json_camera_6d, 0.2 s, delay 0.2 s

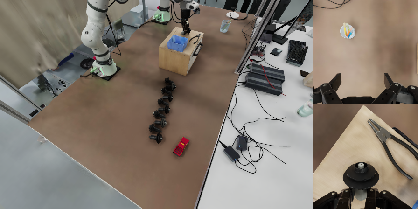R 232 -604 1180, 10 63 77, 18 75 -64, 27. L 571 -1084 1227, 3 61 79, -50 69 -52, 88. Camera 858, -2 -57 -82
{"right": {"position": [0.232, -0.604, 1.180], "rotation": [0.979, -0.203, 0.033, 0.177, 0.750, -0.637], "gripper": 0.027}, "left": {"position": [0.571, -1.084, 1.227], "rotation": [0.864, 0.382, -0.329, -0.503, 0.692, -0.518], "gripper": 0.088}}

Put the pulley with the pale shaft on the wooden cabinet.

{"right": {"position": [0.232, -0.605, 1.178], "rotation": [0.979, -0.204, 0.030, 0.176, 0.751, -0.637], "gripper": 0.000}, "left": {"position": [0.571, -1.084, 1.227], "rotation": [0.864, 0.382, -0.329, -0.503, 0.692, -0.518], "gripper": 0.088}}
